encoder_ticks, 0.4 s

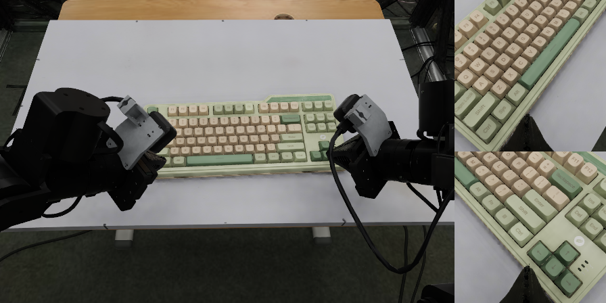R joints 4 65 26 -17 -30 -35, 256 -210 90, 46 52 -72, 74 -68 -2, 0. L joints -42 73 32 -3 6 7, 238 69 104, 45 -55 -71, -78 -63 -1, 0. Camera -15 -25 589, 49 -2 -87, -2 -100 2
2089,2788,2347,1854,1703,1655,0,1572,2881,2409,2008,2112,2126,0

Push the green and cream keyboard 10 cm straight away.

2020,2853,2349,1756,1577,1364,0,1592,2905,2332,2094,2205,2217,0
